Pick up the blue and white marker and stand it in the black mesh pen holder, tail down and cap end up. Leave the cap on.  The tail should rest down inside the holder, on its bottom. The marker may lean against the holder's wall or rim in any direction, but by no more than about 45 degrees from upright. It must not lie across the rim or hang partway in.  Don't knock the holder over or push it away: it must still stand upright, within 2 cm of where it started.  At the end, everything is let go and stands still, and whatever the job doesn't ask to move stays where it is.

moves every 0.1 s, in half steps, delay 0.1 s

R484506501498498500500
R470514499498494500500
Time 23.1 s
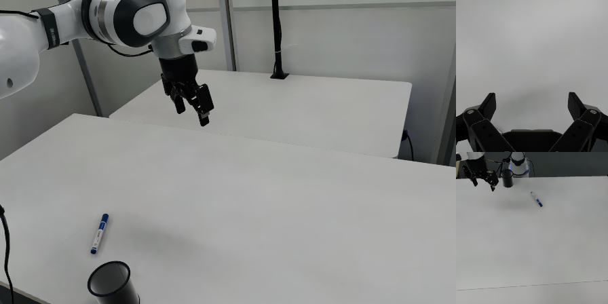C533 R468606446504600509566504425088e389554349

R442526499496488502493
R418536497494484501493
R390546495492478501490
R372554489490474499500
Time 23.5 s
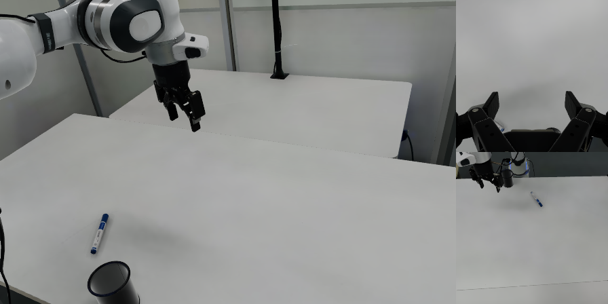C533 R459612448500600506570504429082e386554348

R363562486488470499493
R361566482488466499500
R363572480488466499493
R369574479488464499500
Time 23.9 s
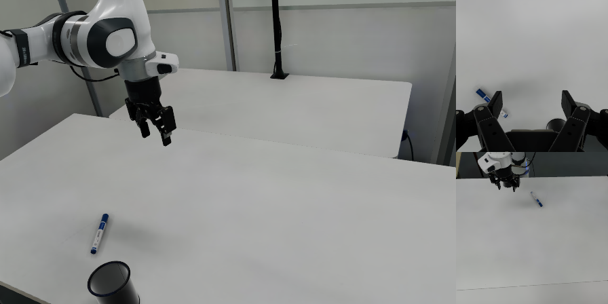C533 R437622449498600499580501440075e381552345

R375578479488462501494
R379578480488462501500
R385582482488460501494
R389584484488460501500
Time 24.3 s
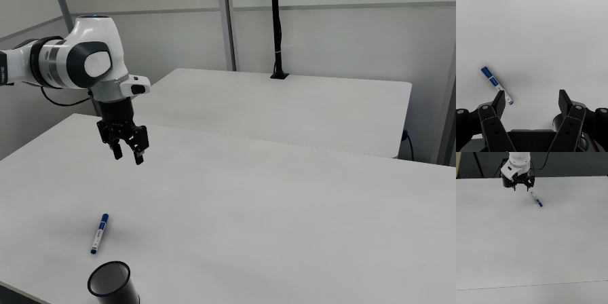C533 R418634448496599491589499455068e377551344

R395588487488458501493
R401590487486456501500
R410596492486454503493
R416600497484452503500
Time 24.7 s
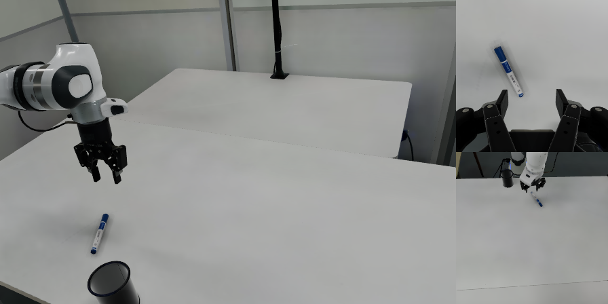C533 R400647446497598482597498474062e375551346

R434596500484456505493
R448590502486460505500
R465574505488466503493
R477560506492470503500
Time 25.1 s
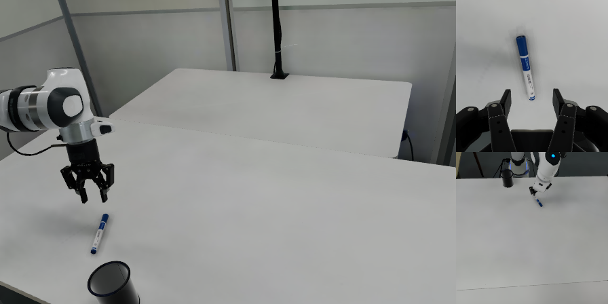C533 R391660445499597474600499492055e375553351

R487542507494478501493
R493528507496482502500
R499514508500488500500
R503504508500492500500
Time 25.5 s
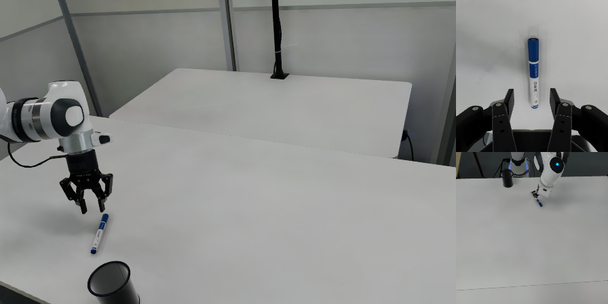C533 R388667445500595470600501502047e377554355

R503500508
R503498508
R503498508
R503498508
R503498508
R503498508
R503498508
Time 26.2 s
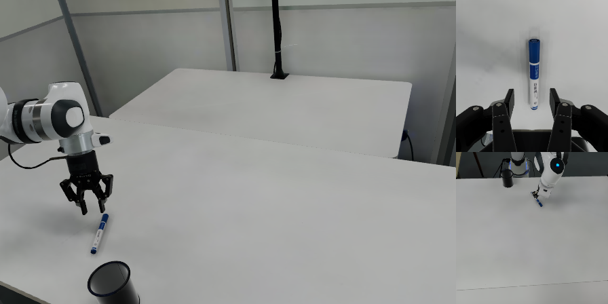C533 R388667445500595470600501503047e377555356

R503498508
R501498506
R502500504
hold
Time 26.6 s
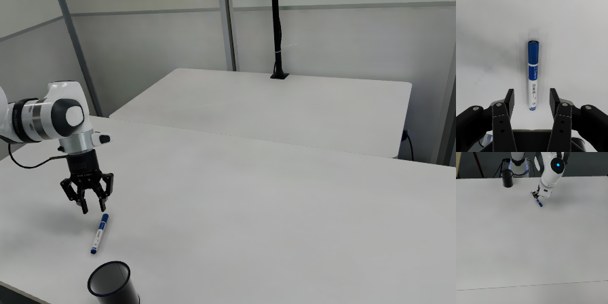C533 R388667446501595470600500504047e377555356

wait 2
R500516500486500499500
R500530500470500497500
R498546498458502498500
R496554502454504498500
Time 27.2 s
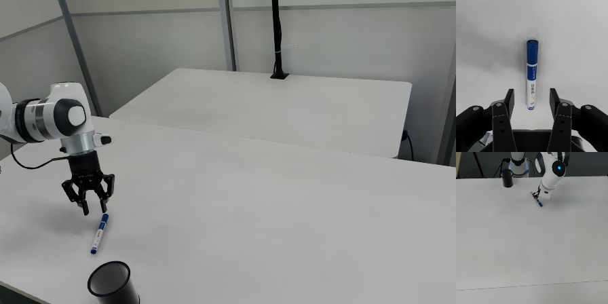C533 R389670445502593462600500507047e378558362

R497548506460506497500
R497540508468506497490
R499526506476506496490
R500516504482506494490
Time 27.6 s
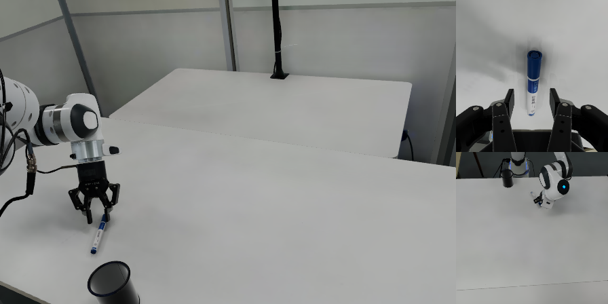C533 R388678446502585448600502507039e382565374

R500510500486506495500
R498506498486506495500
R498506496486506495500
R498508496486506495500
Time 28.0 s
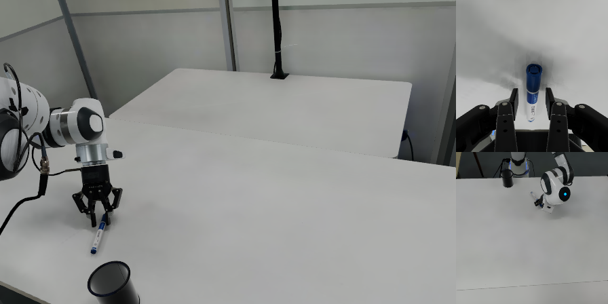C533 R388681446502582443600502507037e383569379

R498506496490506495500
R500500496493506493462
R500496496495506494462
R500496496495506494462
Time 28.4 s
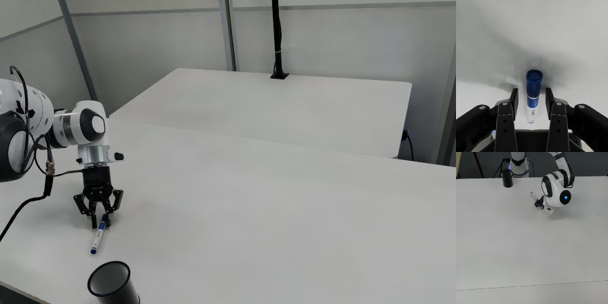C533 R388682446502581441600502507029e383571381

R497498494494506496478
R497498494494506496484
R497498494496506496484
R497498494496506496484
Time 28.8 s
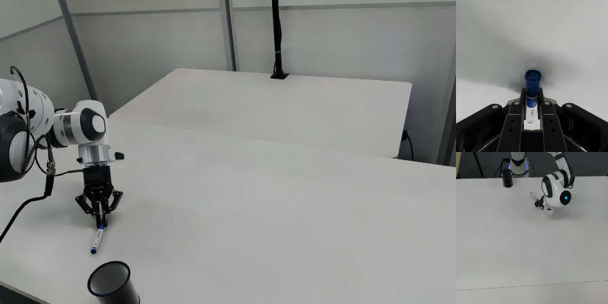C533 R389682446502581441600502507016e383571381

R497498494496506496490
R497498494496506496490
R497498494496506496490
R497498494496506496490
R497498494496506496490
R497498494
R499498494
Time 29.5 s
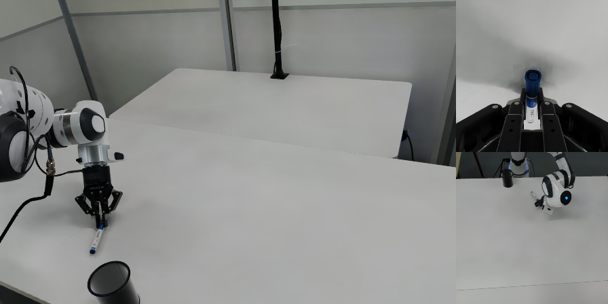C533 R388682446503580441600500505016e383571381

R498498496
R498498496
R498498496
R498498496
R498498496
hold
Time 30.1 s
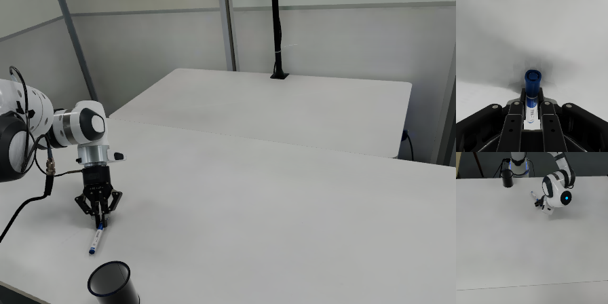C533 R388682446503580440600500504016e383571381

R498484498
R498470498
R500446496508494505490
R500426496517490510490
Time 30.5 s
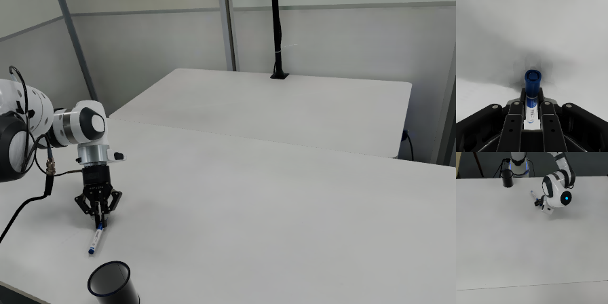C533 R389680446503579439600499504016e382570380

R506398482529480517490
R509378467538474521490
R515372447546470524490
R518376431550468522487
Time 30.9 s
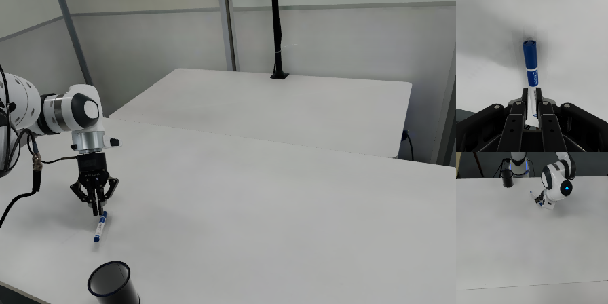C533 R390666446501587450599506513003e380563369

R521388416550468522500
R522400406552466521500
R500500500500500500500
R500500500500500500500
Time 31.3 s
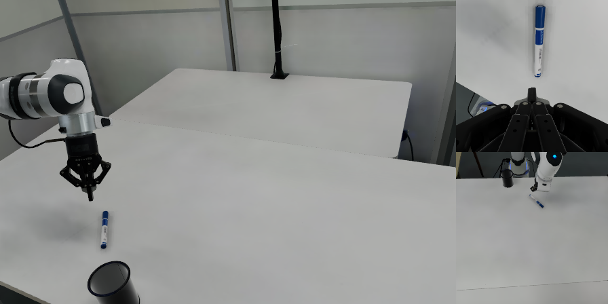C533 R393650439497594466596512525000e376553351

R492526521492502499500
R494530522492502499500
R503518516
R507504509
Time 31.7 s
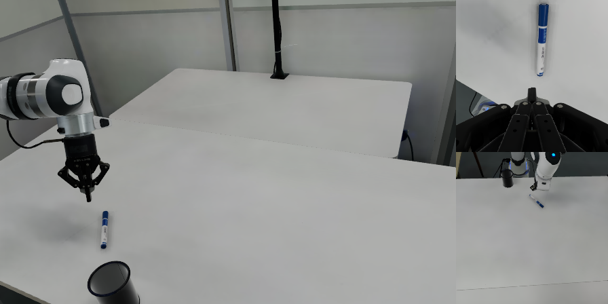C533 R391653440495594465596513523000e376553350

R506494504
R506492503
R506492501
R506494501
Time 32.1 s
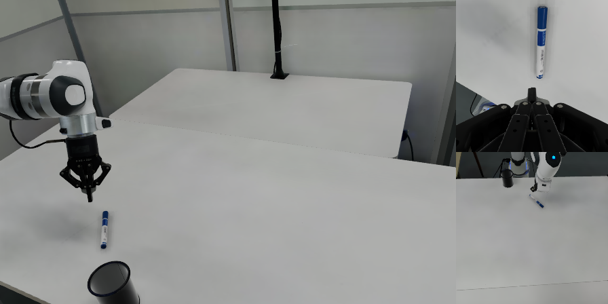C533 R392653441495593465596514523000e376553352

R506494501
R506494501
R503500512501498494514
R500506524501498492509
R496526542503498488519
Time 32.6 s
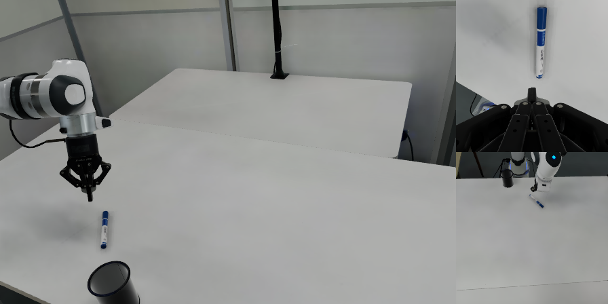C533 R392653441496593465596513523006e376553352

R493544556503498484507
R493566558506498482519
R495580556505498484510
R498578544505498486519
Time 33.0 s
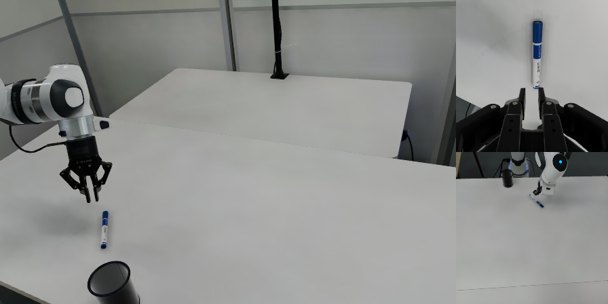C533 R390660447503594465597506523028e378556358

R503568534505498488510
R504548524507498491519
R504530520507498493511
R503514514506496495510
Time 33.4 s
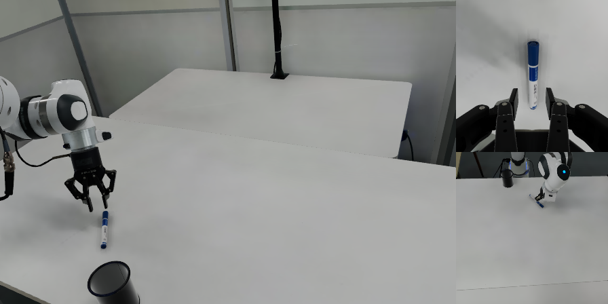C533 R390669450506593464597503523046e379558364

R503504512506496497500
R503500510506496497500
R503500510506498497500
R503500510506498497500
R503500510506498497500
R503500510506496497500
R503500510506496497500
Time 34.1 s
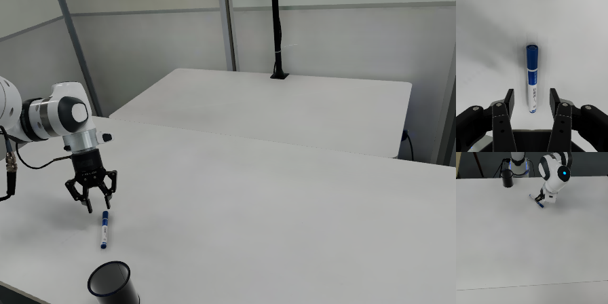C533 R390670450507593465597502523048e379559364

R501500506506498499500
R502500504
hold
hold
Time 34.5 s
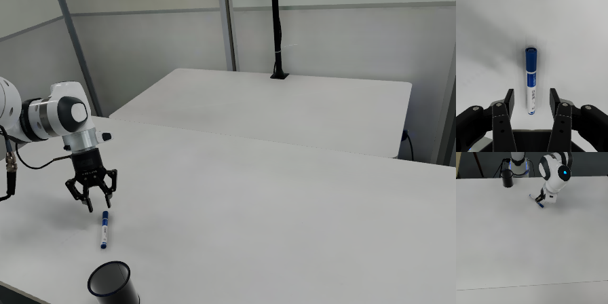C533 R390670451507594466597501524048e379559364

hold
hold
R502500496
R503500494
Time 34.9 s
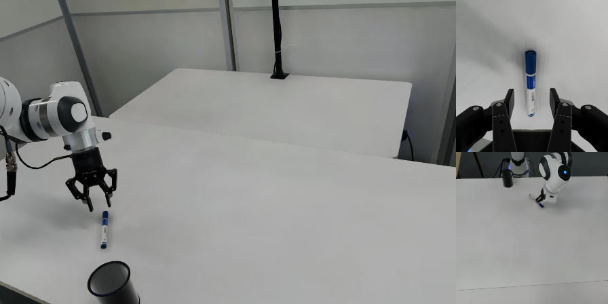C533 R390670452507594467597501524048e379559364

R503510488488496495500
R504518482475496490500
R502532482465496489500
R499542492461496489500
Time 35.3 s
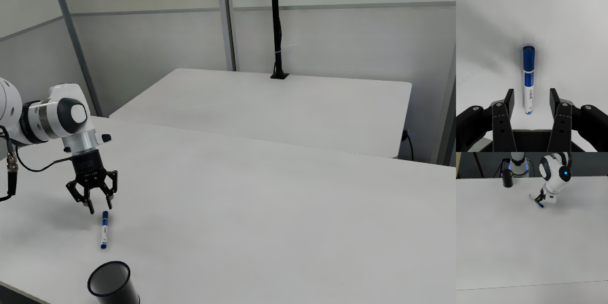C533 R391672449512591461597499526048e379560367

R496538506466498493500
R497536512472498496490
R499528514480500496490
R501522512484500497490
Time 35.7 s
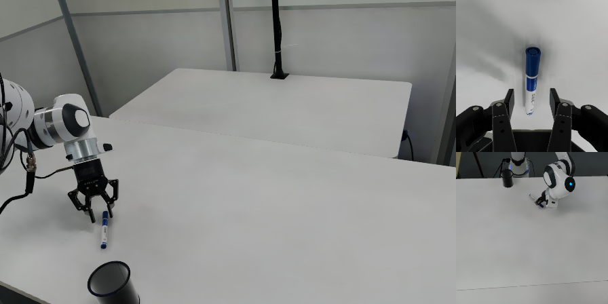C533 R391678448515586451596499528039e381565374

R499516510486500497500
R499514508486500497500
R499514508486500497500
R499516508486502497500
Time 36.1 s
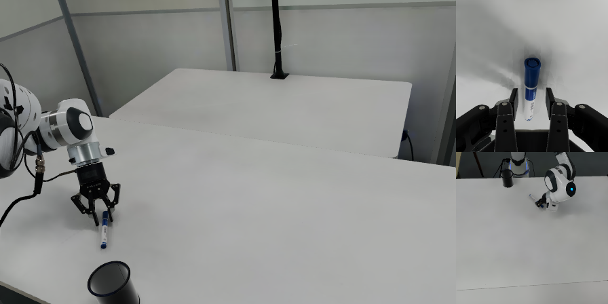C533 R391681448517584448596499529038e381568378

R499512508488502497462
R499506508490502497462
R501500508492502497462
R501500508492500497478
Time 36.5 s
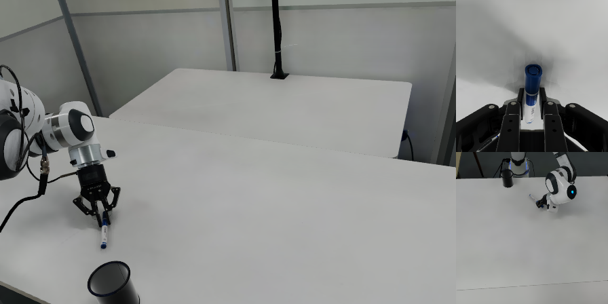C533 R390682448517582446596499528015e381569379

R501502506492500499485
R501500506492500499485
R501502506494500499485
R499502506494500499490
R499502506494500499490
R499502506494500499490
R499502506494500499490
R499502506494500499490
R499502506494500499490
R499502506
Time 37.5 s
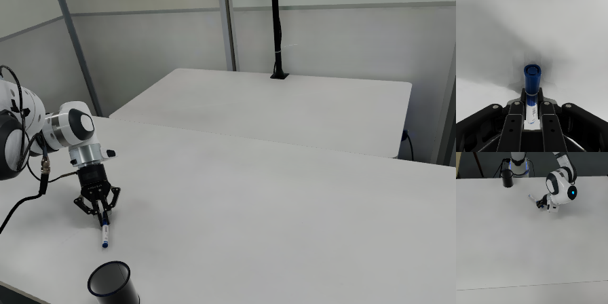C533 R391682448518581445596499528015e381570380

R499502506
R500504504
R500504502
hold
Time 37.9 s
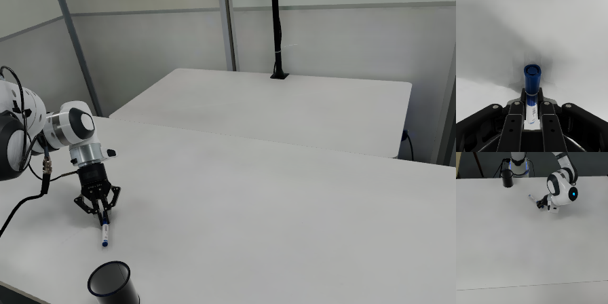C533 R391682449518581444596499528015e381571381

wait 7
R500488500
R500472500
R501446494507496507490
R503420490515492511490
R506386472529486518490
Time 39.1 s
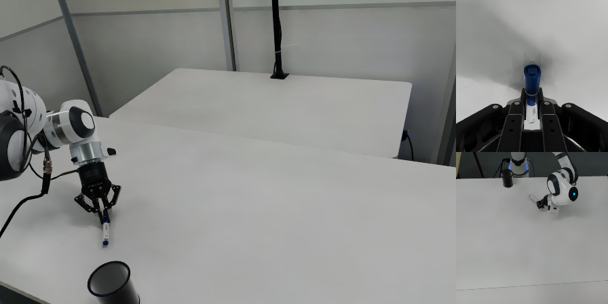C533 R391679450517582445596499529015e381569378

R508360455538482525490
R514352427546478528490
R518356405550476528490
R522370385552476527490
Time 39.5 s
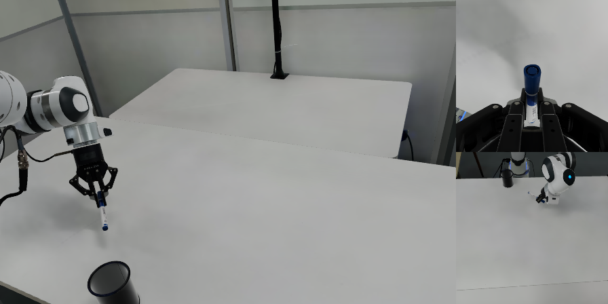C533 R393660449509592462592507538015e378558362

R525386372552476527490
R528402362552476525490
R530414358552476525490
R530428356552476525490
